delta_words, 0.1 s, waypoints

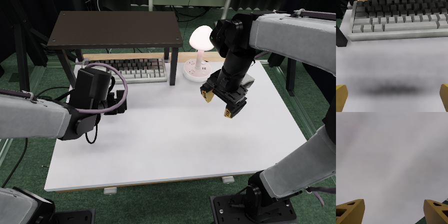R 174 441 368, -1 100 1, 66 1 -75, 60. L -173 476 412, -10 58 81, 99 1 11, 93. Camera 558, 5 79 61, 100 -6 0

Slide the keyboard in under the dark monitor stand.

R right 1 ccw 1 open 1 L left 13 up 16 near 21 tipaway 2 ccw 1 tipright 1 open 1
